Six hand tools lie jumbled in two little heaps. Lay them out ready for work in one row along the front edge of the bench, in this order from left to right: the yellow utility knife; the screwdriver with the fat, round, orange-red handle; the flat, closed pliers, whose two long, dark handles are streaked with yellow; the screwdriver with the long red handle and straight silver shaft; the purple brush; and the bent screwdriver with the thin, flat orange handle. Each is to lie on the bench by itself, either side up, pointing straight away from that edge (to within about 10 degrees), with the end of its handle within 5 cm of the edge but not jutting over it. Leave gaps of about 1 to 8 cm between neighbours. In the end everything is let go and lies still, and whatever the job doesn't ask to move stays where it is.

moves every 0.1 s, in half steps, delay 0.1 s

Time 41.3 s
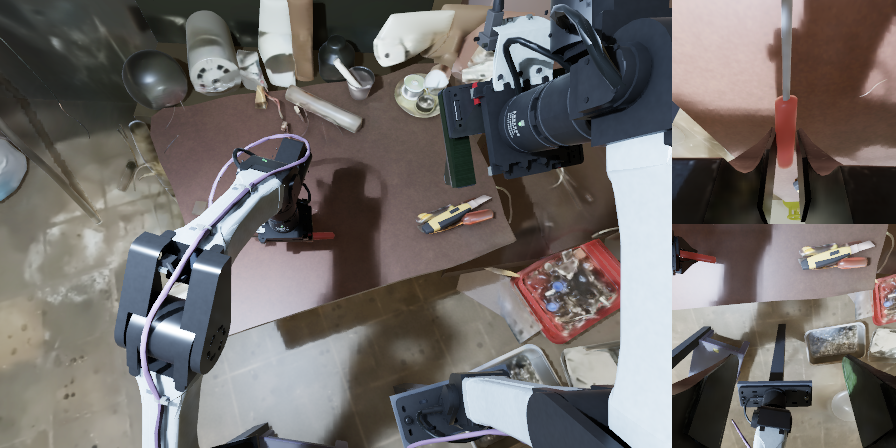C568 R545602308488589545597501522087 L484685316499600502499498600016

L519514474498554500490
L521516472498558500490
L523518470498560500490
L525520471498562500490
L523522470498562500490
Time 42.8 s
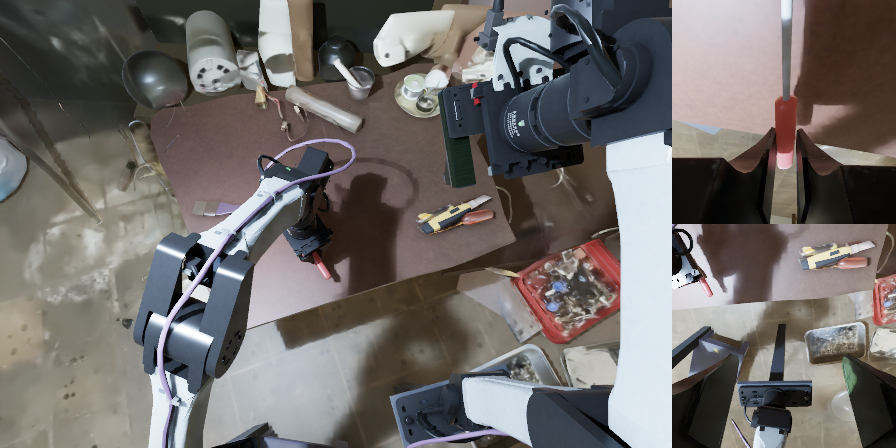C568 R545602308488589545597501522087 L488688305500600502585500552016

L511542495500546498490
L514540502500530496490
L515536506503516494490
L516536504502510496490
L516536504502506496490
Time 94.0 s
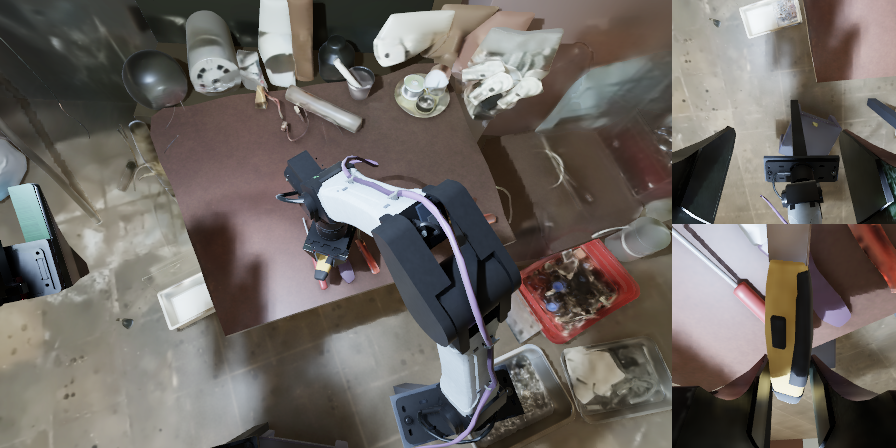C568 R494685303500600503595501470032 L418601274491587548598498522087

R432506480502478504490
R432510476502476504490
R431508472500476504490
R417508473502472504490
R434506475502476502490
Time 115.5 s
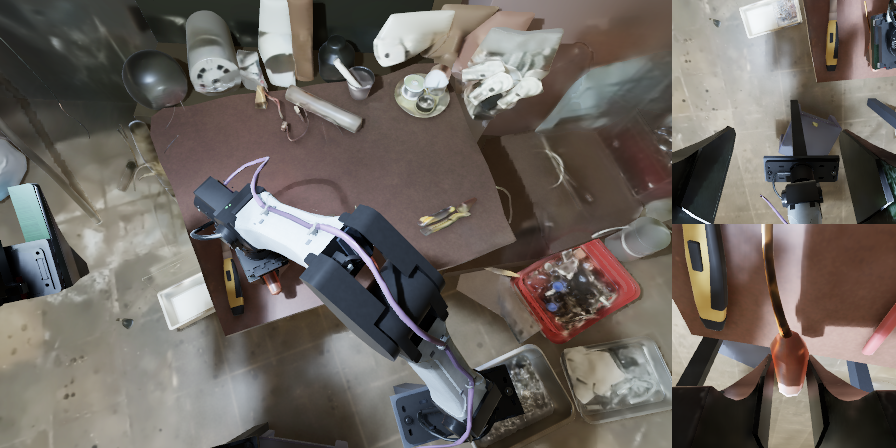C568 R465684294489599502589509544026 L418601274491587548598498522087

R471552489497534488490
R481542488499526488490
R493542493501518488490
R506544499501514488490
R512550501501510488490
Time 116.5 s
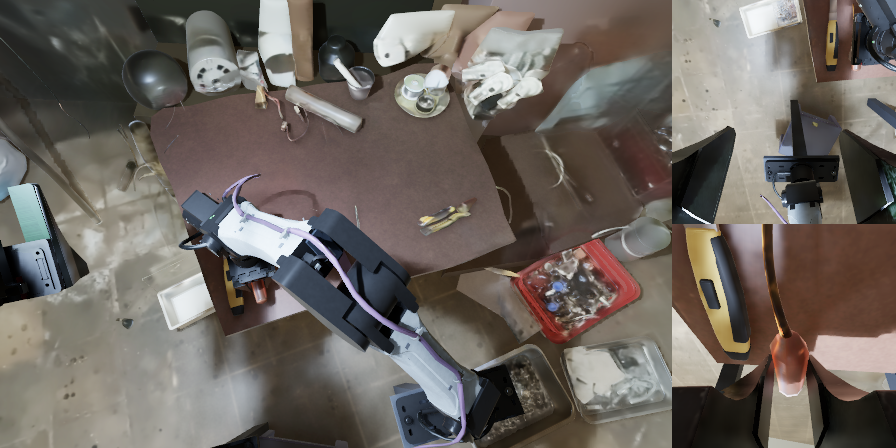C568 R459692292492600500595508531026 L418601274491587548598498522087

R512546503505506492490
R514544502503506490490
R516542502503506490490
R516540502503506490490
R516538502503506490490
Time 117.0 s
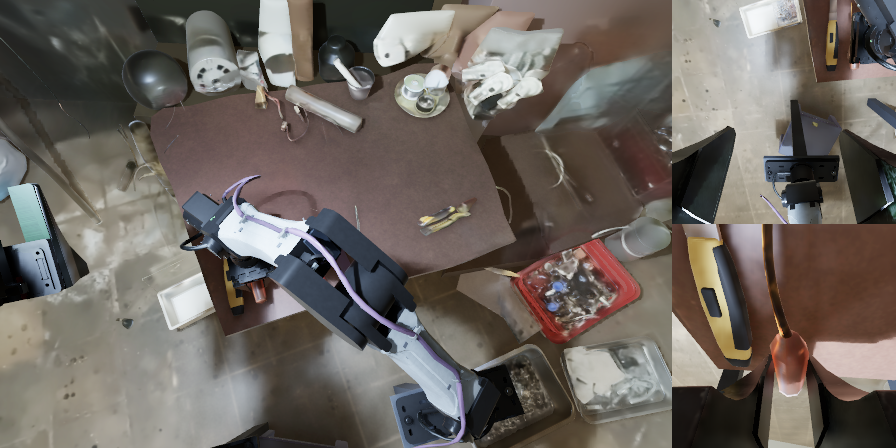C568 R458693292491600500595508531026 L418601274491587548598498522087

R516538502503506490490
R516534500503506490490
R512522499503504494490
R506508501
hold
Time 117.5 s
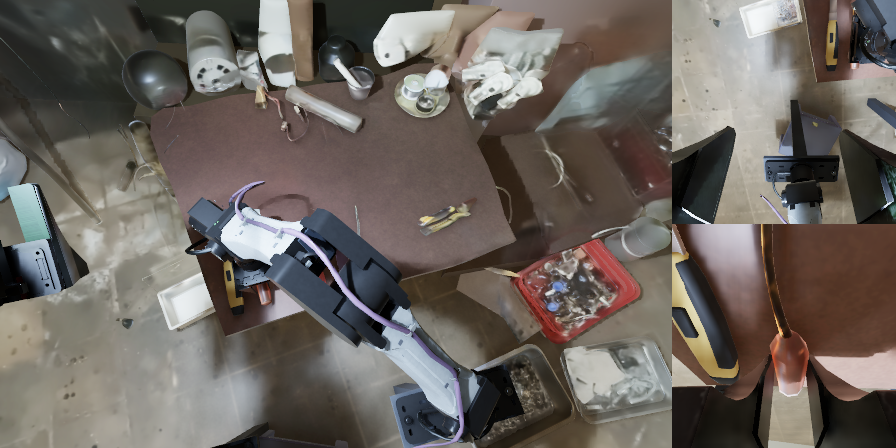C568 R460698292495600501596504528026 L418601274491587548598498522087

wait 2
R498496498
R500496498
R500496498
R500496498
R500496498
R500496498
R500496498
R500496498500500500519
R500496498500500500519
R498496498500500500517
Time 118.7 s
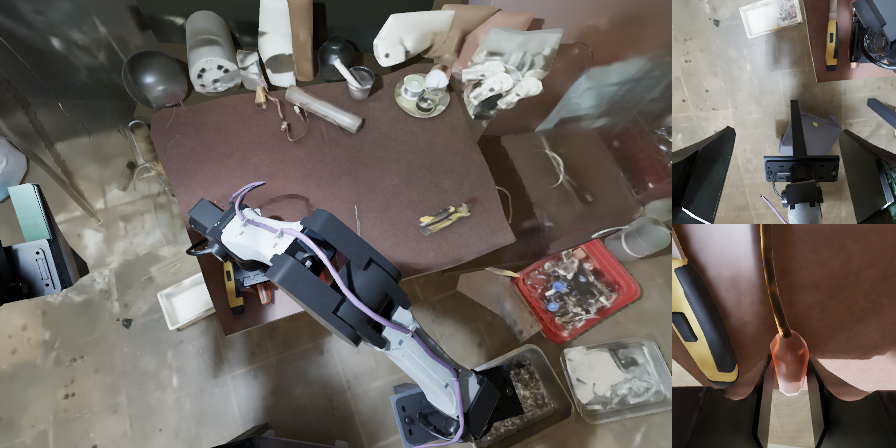C568 R460699292496600502596504528035 L418601274491587548598498522087

R496494502
R496494502
R498494504
R498494504
R500450504
R500404504
R526402515500510502518
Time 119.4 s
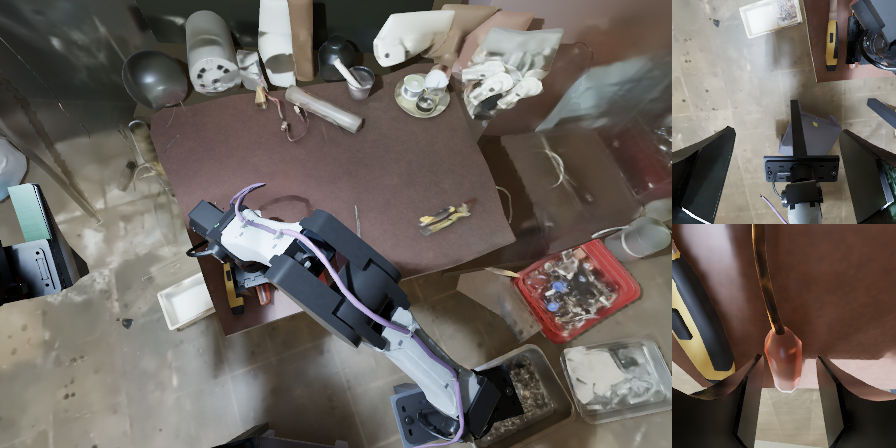C568 R461698291497600501596502528044 L418601274491587548598498522087

R547412529502520504518
R575442533500528502511
R572478522496524498500
R574492518494526497500
R570492518496526500500
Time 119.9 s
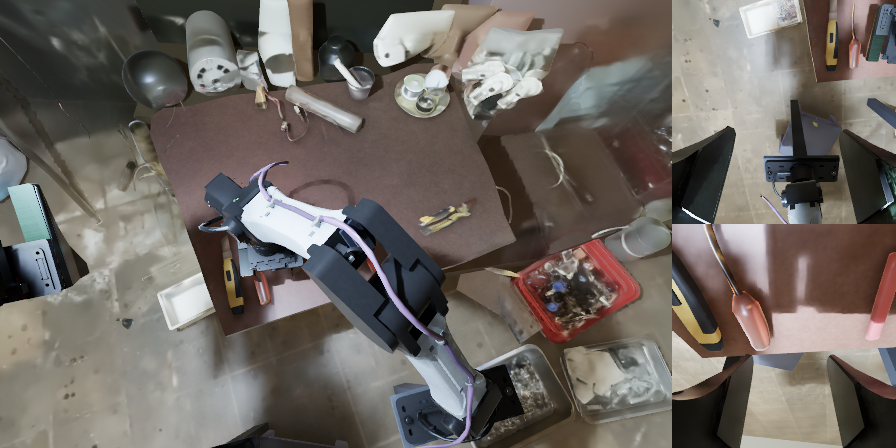C568 R470685296496600502599503516062 L418601274491587548598498522087

R578484525498530502500
R549480530503524506500
R548482538505524509500
R553488534505526509500
R569492534503530506500
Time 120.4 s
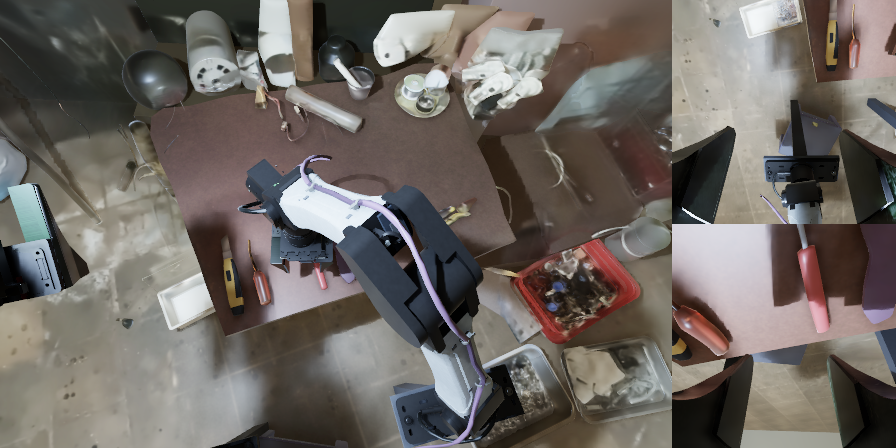C568 R485684299499600500600501501062 L418601274491587548598498522087

R551492532503524506500
R548490538503524506500
R552492536505524507500
R568492536503528506500
R553492530503522506500
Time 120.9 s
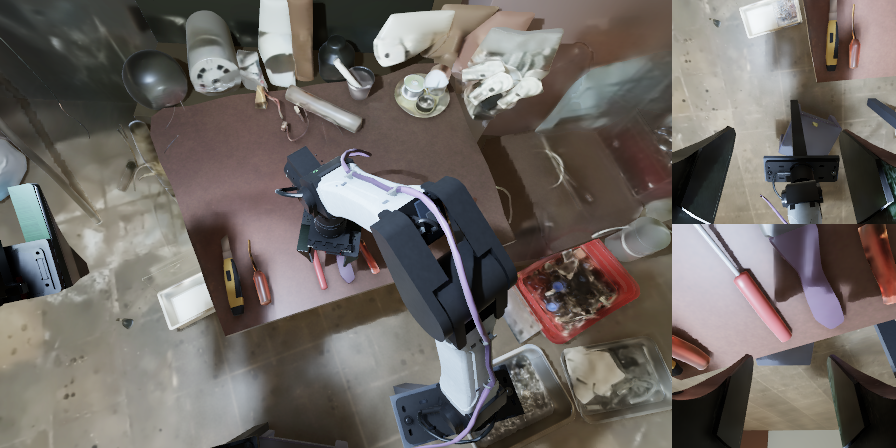C568 R497684303500600499599500484062 L418601274491587548598498522087

R553492534505524507500
R555494534505524507500
R568494536503528506500
R553492532503524506500
R555492532503522506500
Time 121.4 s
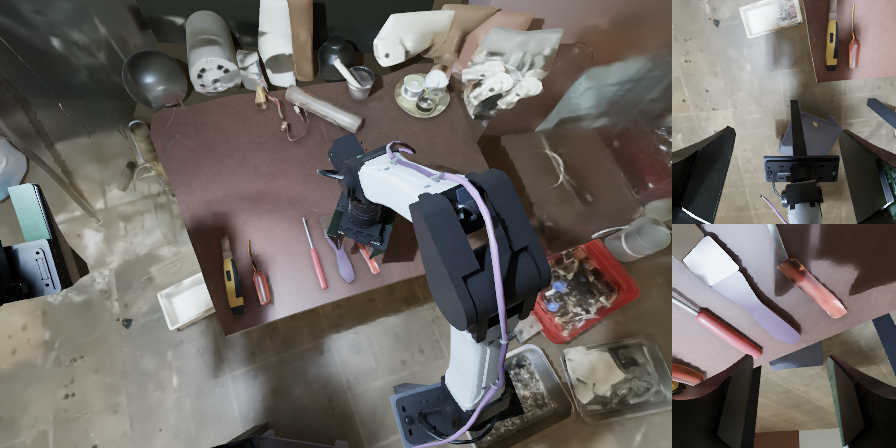C568 R511684309500600499594500467062 L418601274491587548598498522087

R557492531503522506500
R569492534504526504500
R557492529504522504500
R557492529504522504500
R559492531504522504500
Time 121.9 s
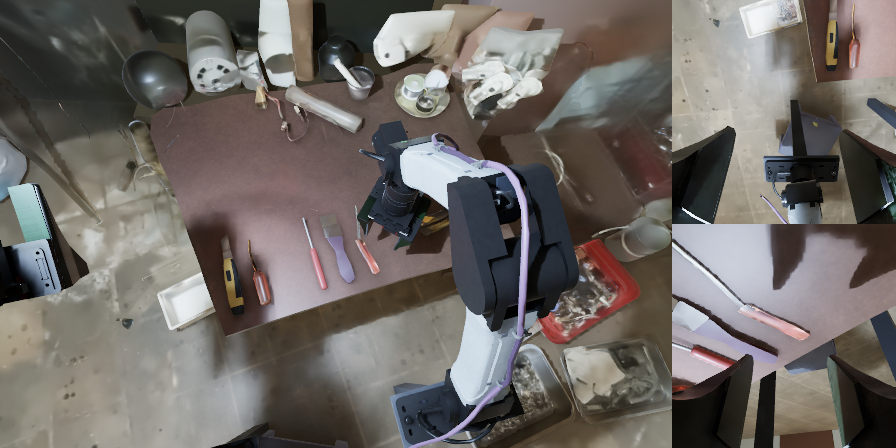C568 R524684315499600499587500451062 L418601274491587548598498522087

R570492536504526504500
R559492533504522504500
R558492537504522504500
R560496539502522504500
R570498540500524504500
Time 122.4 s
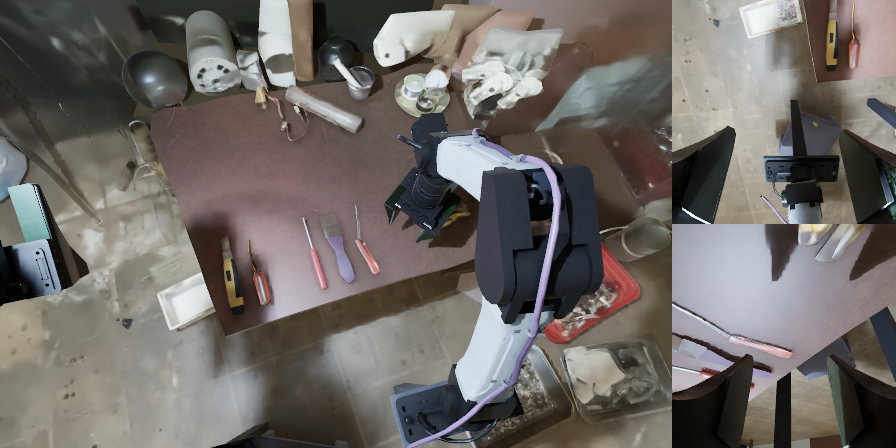C568 R537683320499600502578502438062 L418601274491587548598498522087

R559506527498520504500
R560514519494522503500
R562516517491522505500
R573516528491526505500
R562514521493522505500
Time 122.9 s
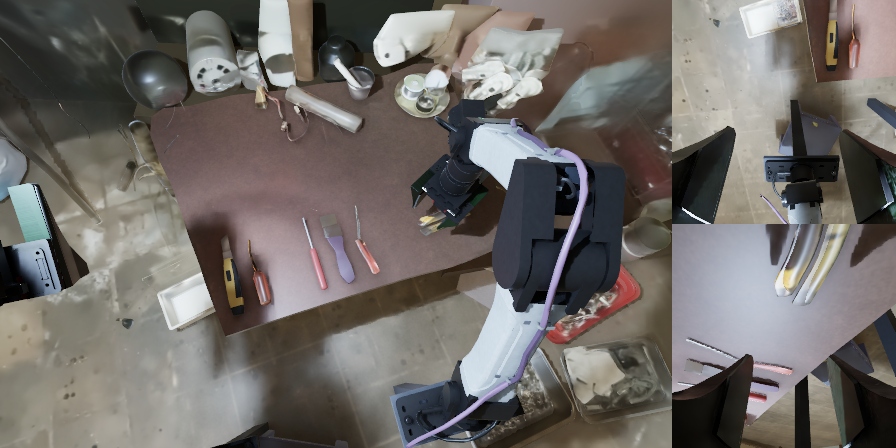C568 R550681327500600504568504427062 L418601274491587548598498522087

R562516517491524505500
R561516517491524505500
R568518526491526505500
R560518519491524505500
R551526510491522505500
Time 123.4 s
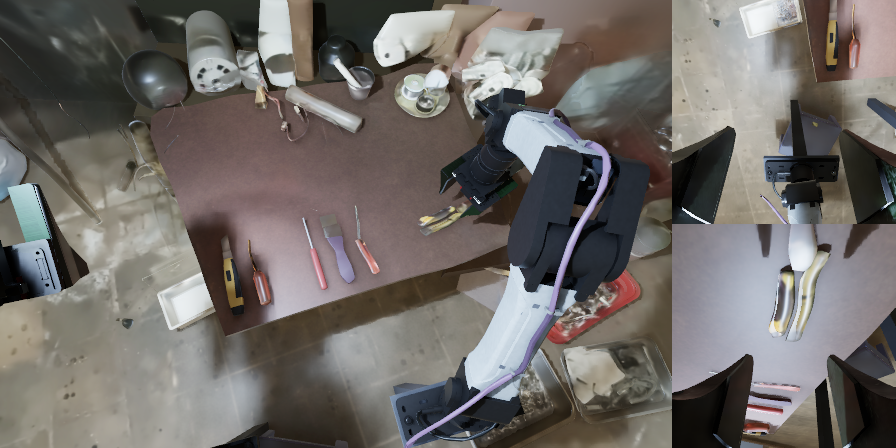C568 R564682334500600505555504417062 L418601274491587548598498522087

R538532504491518505500
R530538503491516505500
R528536505493516505500
R526532503493514505500
R524528505495512506500
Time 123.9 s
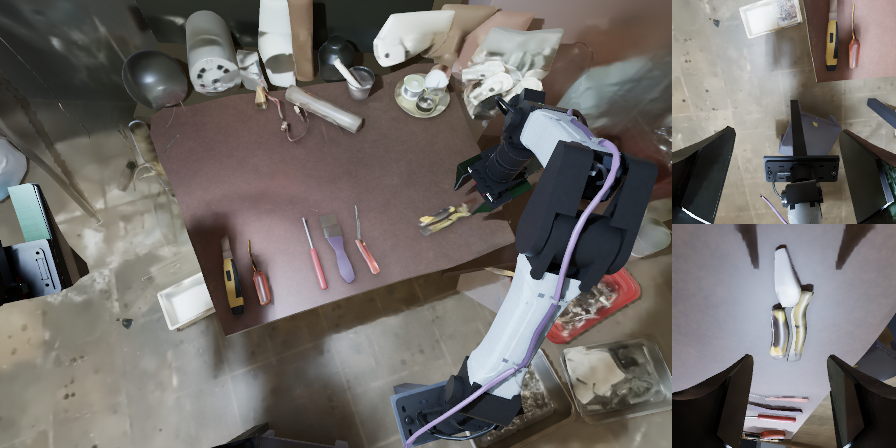C568 R572684337500600503546503411062 L418601274491587548598498522087

R520526504496510504500
R518528502495510506500
R518528502493510505500
R518528502493510505500
R514526500495508506500
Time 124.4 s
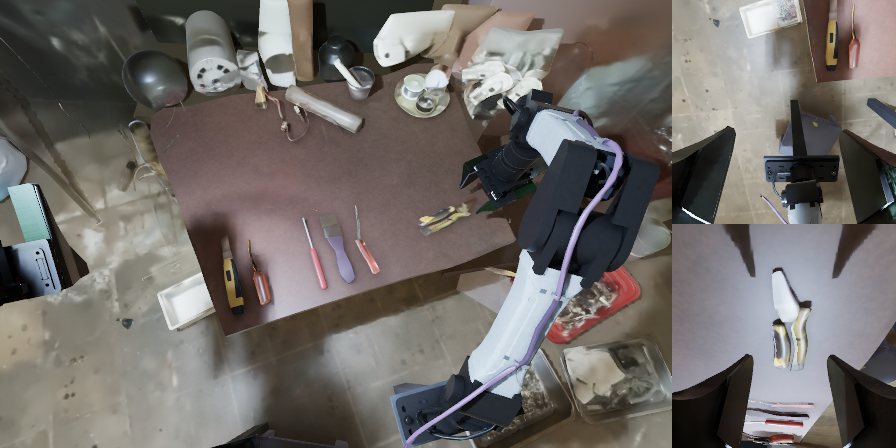C568 R575686339500600504542503409062 L418601274491587548598498522087

R507524495493506505500
R505522494493504505500
R503522494493504505500
R503522494496504504500
R503520494496504504500
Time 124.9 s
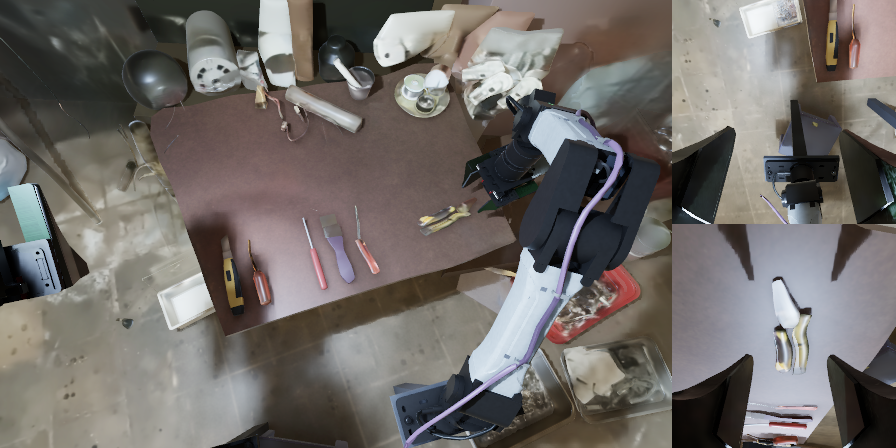C568 R576687339500600503540503408062 L418601274491587548598498522087

R503518494496502504500
R502512496
R500504498
hold
R498496502
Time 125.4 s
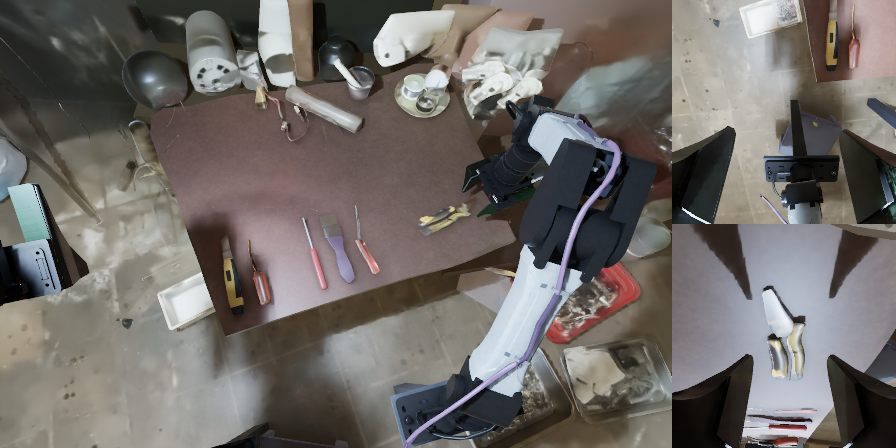C568 R577690338499600501539501408062 L418601274491587548598498522087

R498496502
R498496502
R498496502
R498496502
R498496502
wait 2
R498516502
R498532504
R498544504
R498544504
R500546502
R500544502
R500544500
R498546498
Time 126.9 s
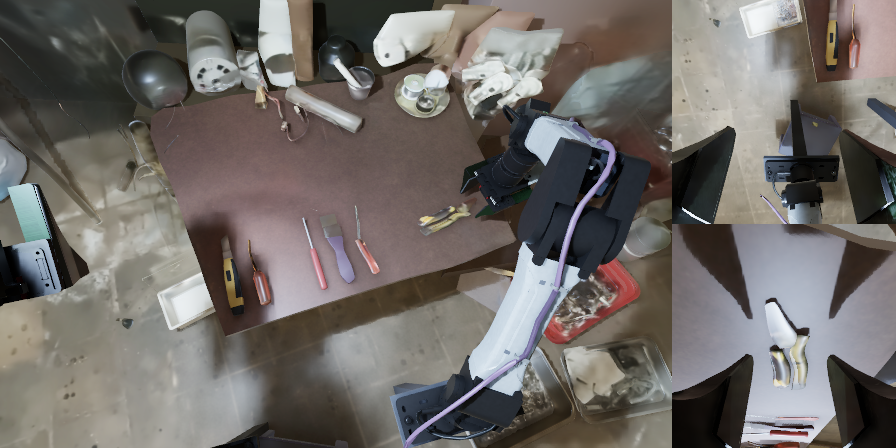C568 R577693339499600501539501408062 L418601274491587548598498522087

R498542496
R497542494
R497542494
R497540494
R497538494
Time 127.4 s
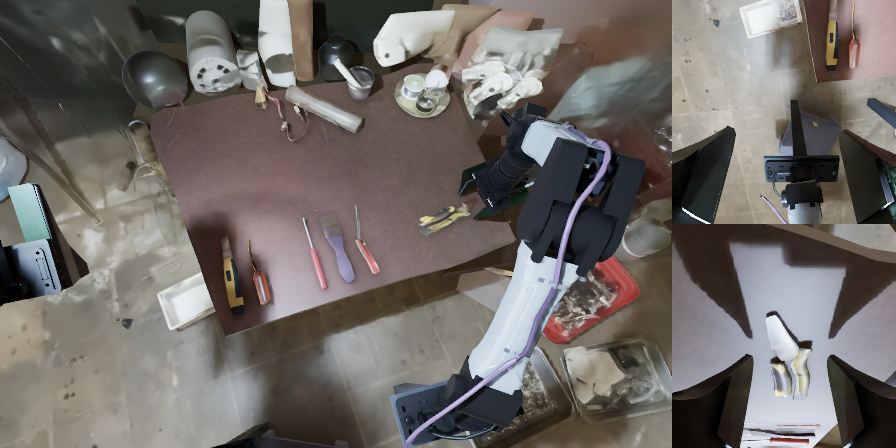C568 R577697339499600502539502408062 L418601274491587548598498522087

R497532492
R497528492
R497528492
R497526492
R497526492
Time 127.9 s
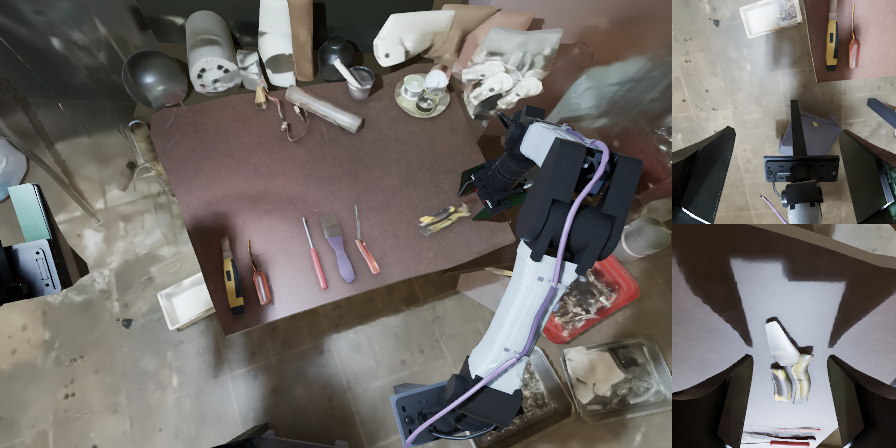C568 R577698339499600502539502408062 L418601274491587548598498522087

R497522492
R498514498
R500508500
R500508500
R500508498
R500508498
R498508498
R498508498
R498508498
R498508498
R498508498
R498508498
R498504498
R498502498
R498502498500500500460
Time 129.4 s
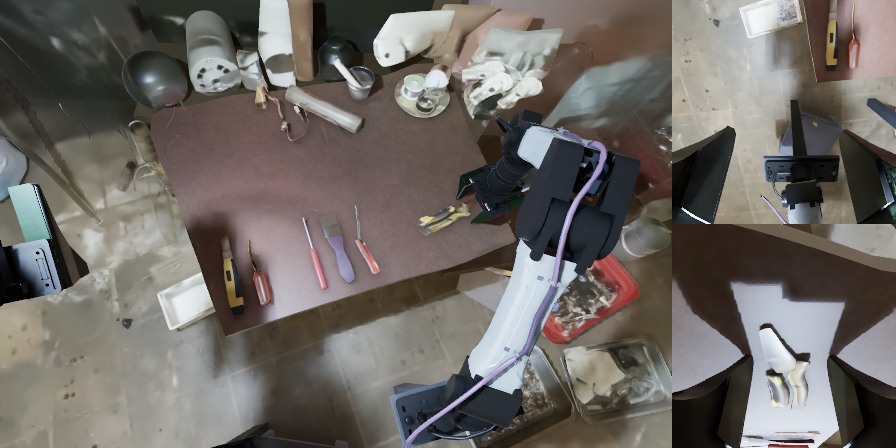C568 R577700338499600501539501408062 L418601274491587548598498522087

R500502500500500500460
R500502502500502500460
R500502502502502500464
R500502504502502500464
R500502504502502500464
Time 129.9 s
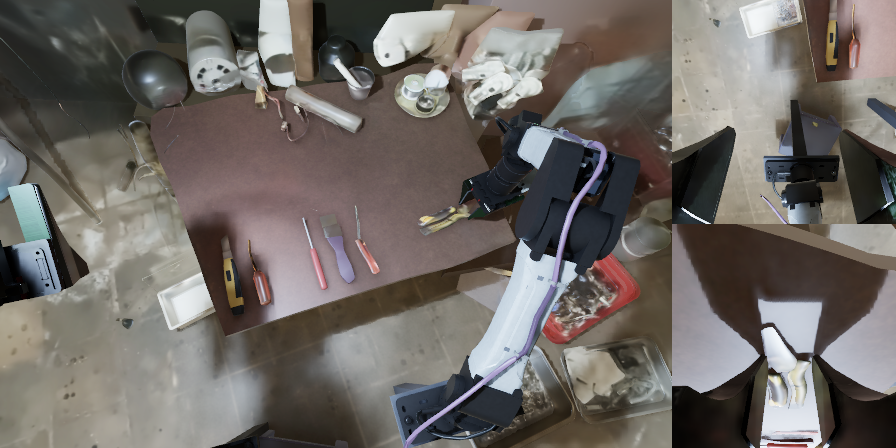C568 R577700338499600500539500408036 L418601274491587548598498522087

R500480502
R500458502
R500426502
R502394504
R502396504
R503398510
R503410512506498499490
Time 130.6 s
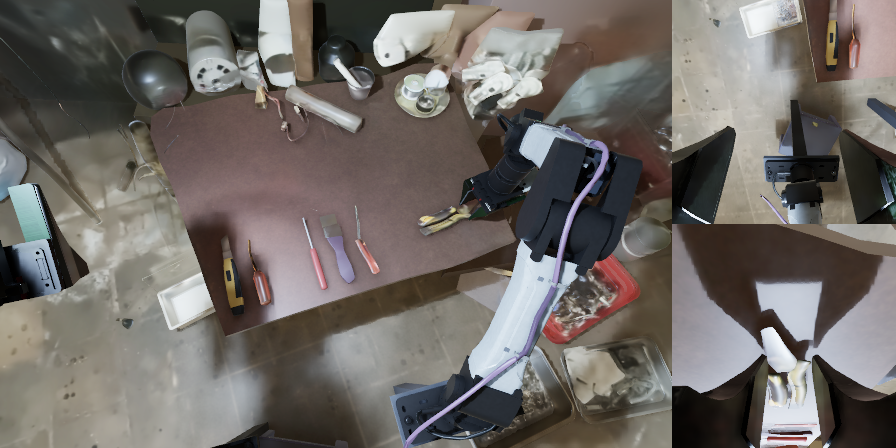C568 R576697337498600498538499407036 L418601274491587548598498522087

R501424510506498499490
R501430508
R503430508506500499490
R503434508506500499490
R503448508
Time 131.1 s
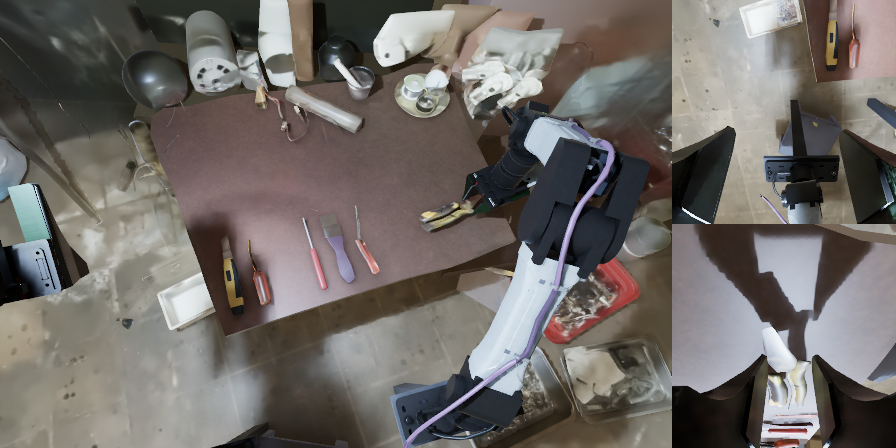C568 R577692338499600499538500407036 L418601274491587548598498522087

R500472502
R496496496
R495510491
R496512496
R498512498
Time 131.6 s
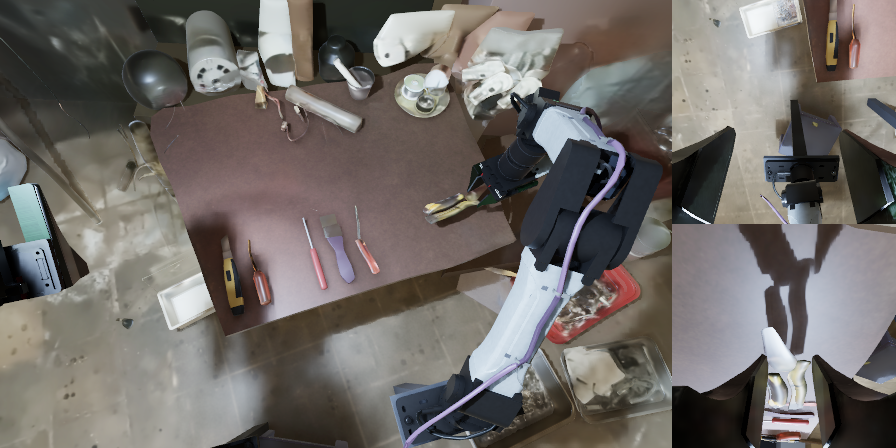C568 R577686339499600502538502407036 L418601274491587548598498522087

R498512498
R500512498
R500510498
R500510498
R498510498
R498510498
R471508491498488500490
R441508483498478500490
R418504477498470500490
R409488484504462498490
R416470497510462497490
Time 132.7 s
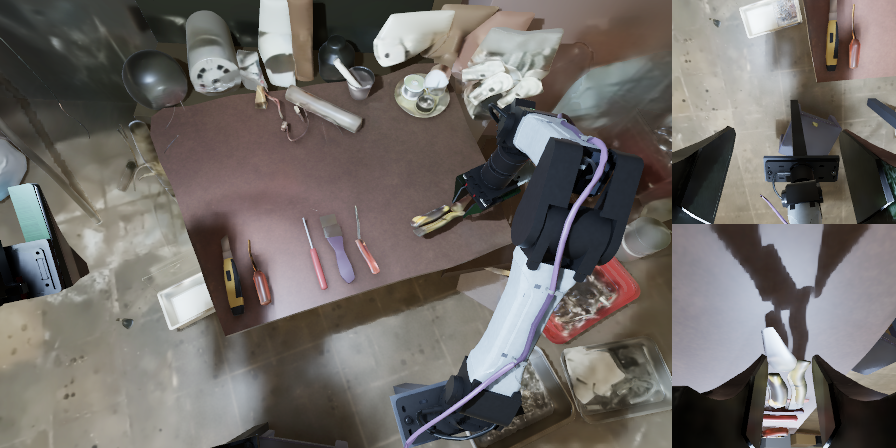C568 R567690333497600494546496411036 L418601274491587548598498522087

R427460504517464496490
R427462506516464498490
R424470498512464497490
R424476496510464499490
R420478493510464499490
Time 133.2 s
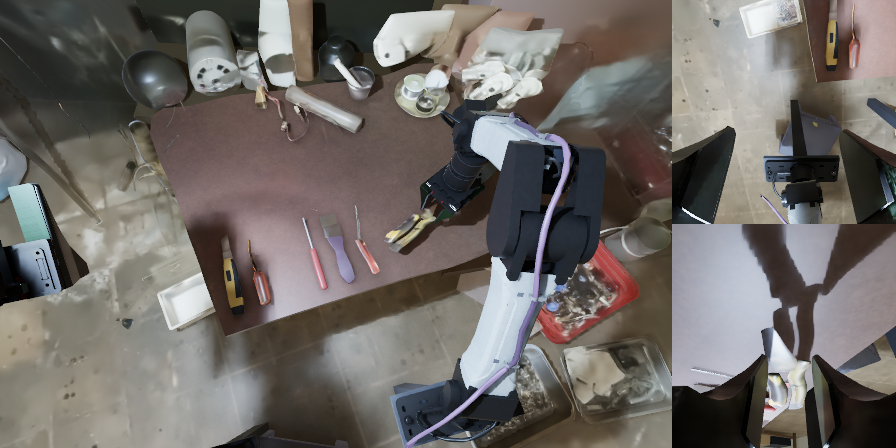C568 R550689330498600495565497424036 L418601274491587548598498522087

R420476493510464499490
R424474496512464499490
R422472497512464501490
R420474495512464501490
R424474496510464501490
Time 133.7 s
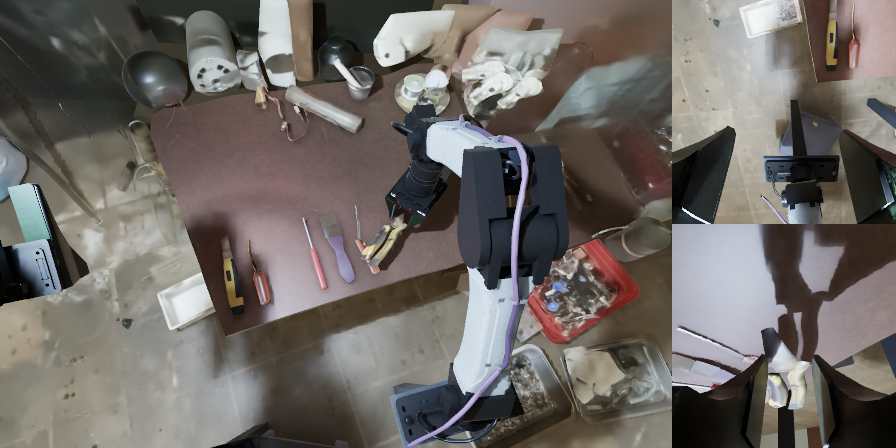C568 R534689326499600495581498441036 L418601274491587548598498522087

R420476493510464501490
R418476495510464501490
R424474498510466503490
R420474499510464503490
R417476503510464503490
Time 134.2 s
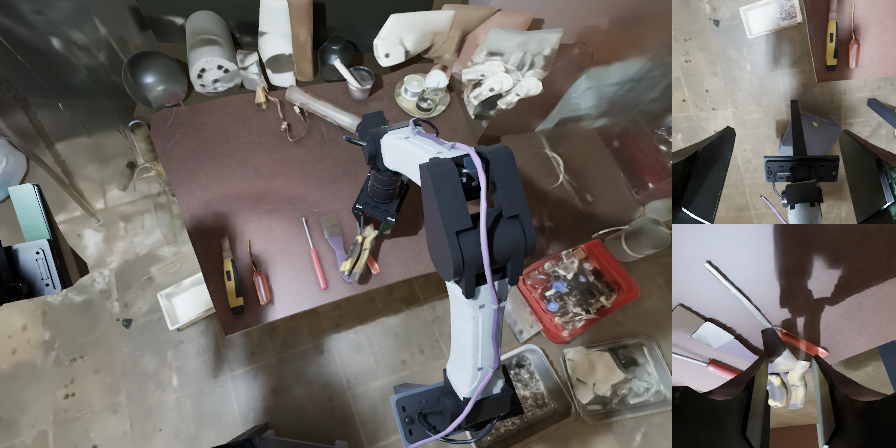C568 R517689322500600495592498461036 L418601274491587548598498522087

R421478503508464503490
R420484495504464500490
R421494487498462500490
R430502482494466497490
R428508478494464497490
